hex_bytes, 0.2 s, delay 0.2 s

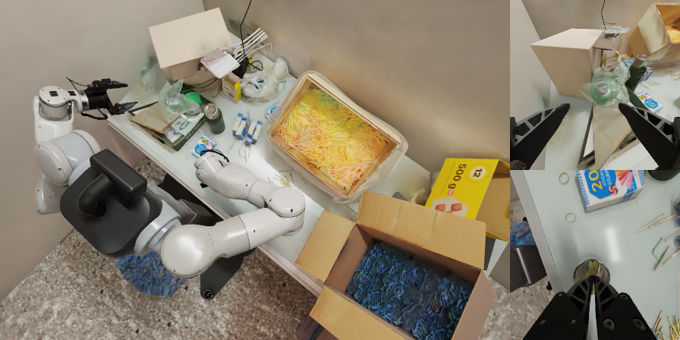R -157 1168 194, -3 100 5, 80 0 60, 3. L -499 999 502, 70 58 41, 51 0 -86, 82. Camera 1231, 0 98 20, 100 0 0

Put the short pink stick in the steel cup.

800800800800800800FE7800800800800800800000
